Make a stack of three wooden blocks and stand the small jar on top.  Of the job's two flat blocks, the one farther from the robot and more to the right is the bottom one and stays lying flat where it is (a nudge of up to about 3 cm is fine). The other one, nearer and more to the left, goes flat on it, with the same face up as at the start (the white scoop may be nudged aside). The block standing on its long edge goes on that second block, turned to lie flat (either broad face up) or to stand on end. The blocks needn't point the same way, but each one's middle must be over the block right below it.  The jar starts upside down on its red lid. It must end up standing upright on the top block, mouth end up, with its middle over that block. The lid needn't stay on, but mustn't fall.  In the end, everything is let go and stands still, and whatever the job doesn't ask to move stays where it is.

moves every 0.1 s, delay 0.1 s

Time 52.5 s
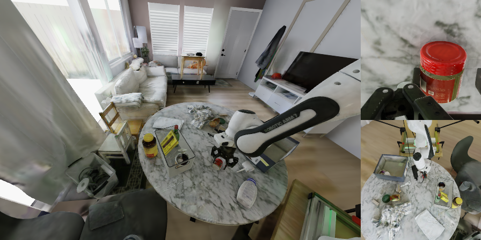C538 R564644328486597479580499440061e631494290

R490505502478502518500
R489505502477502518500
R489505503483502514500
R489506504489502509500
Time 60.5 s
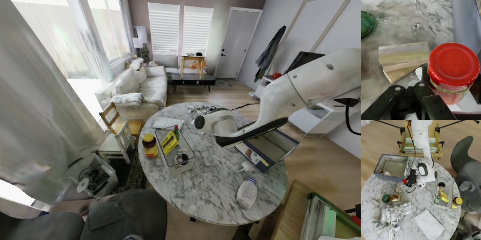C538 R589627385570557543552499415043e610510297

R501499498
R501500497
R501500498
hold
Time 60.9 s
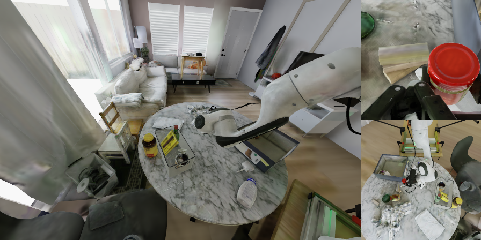C538 R589627384570557543552499415043e610510297

hold
hold
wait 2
R505502514
R510503528
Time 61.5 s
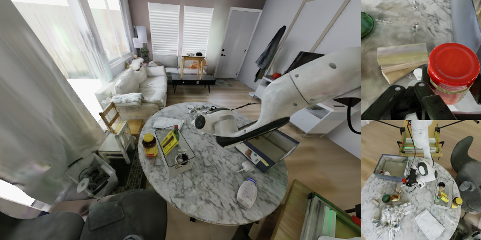C538 R590627384570557543552499415043e611509297

R512503536
R513505544
R510508544
R506512542
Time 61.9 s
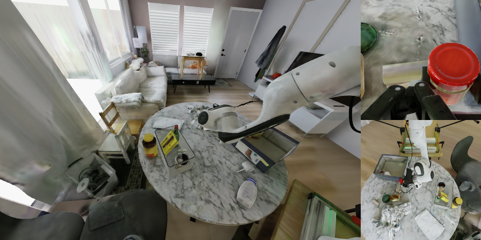C538 R595625392571557542552499414043e613510299

R503513537
R500516531
R498518526
R497518523
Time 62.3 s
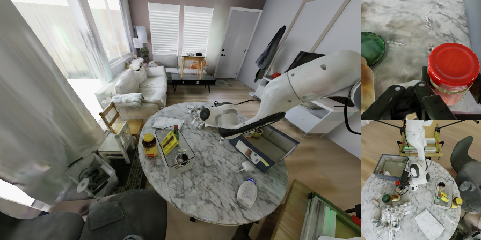C538 R598627400570557542551499414043e614513302

R497517521
R497515519
R496515516
R496516514
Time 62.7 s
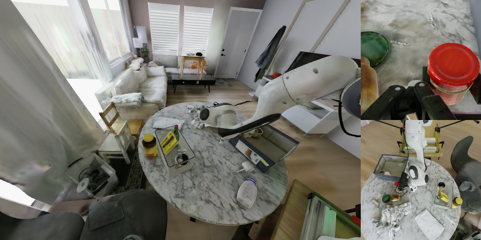C538 R599629402571557542551499414043e613516303

R496518512
R496517512
R496514512
R496511512
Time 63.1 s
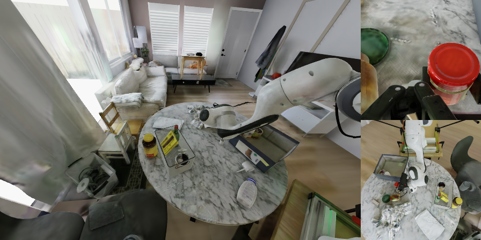C538 R599631402570557542552499414043e613517304

R495509511
R495508511
R496508509
R497506506
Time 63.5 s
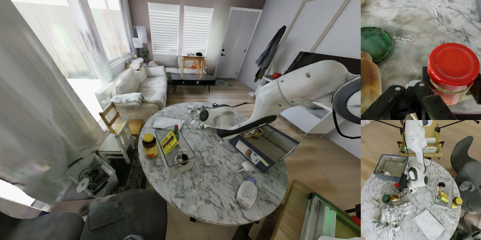C538 R598632404570558542552499415043e612519305

R498503503
R498500501
R498500499
R499500498
